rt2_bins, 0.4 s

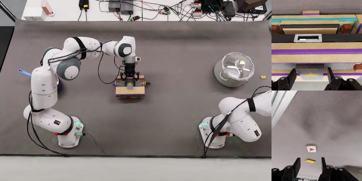R 276 -1120 59, 54 49 -69, -68 73 -1, 47. L 301 84 96, -71 -1 -71, 2 -100 -1, 68. Camera -154 26 1214, 34 1 -94, 1 -100 -1

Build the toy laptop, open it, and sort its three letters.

0 128 128 129 128 128 128 121 128 128 128 128 128 128 61
